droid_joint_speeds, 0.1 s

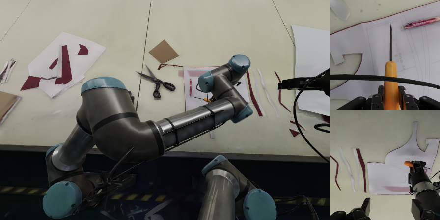R joints 44 -128 111 -95 -71 -42, 369 -413 420, 48 -2 -87, 0 100 -2, 70. L joints 28 -43 58 -106 -90 43, 486 -285 83, 0 -1 -100, 97 -26 0, 27. Camera 114 -17 782, 40 2 -92, 3 -100 0

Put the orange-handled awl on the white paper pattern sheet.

[0.00, 0.00, 0.00, 0.00, 0.00, 0.00, 0.20, 0.00, 0.00, 0.00, 0.00, 0.00, 0.00, 1.00]
